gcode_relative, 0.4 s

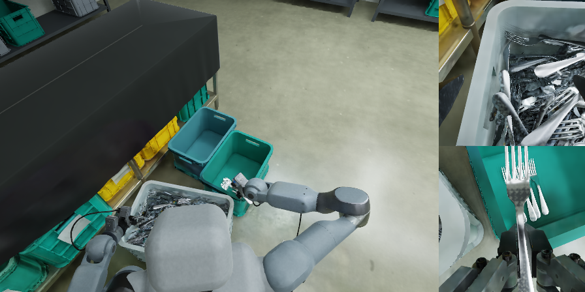R 475 -186 317, 45 14 -88, 59 -79 18, 8. L 413 337 361, 77 -20 -61, -26 -97 -1, 101. Camera -107 -56 1471, 62 -4 -79, -10 -99 -3

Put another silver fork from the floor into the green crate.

T1 G91 G1 X53.0 Y21.6 Z-13.1 A-4.3 B2.3 C7.5 S0.0
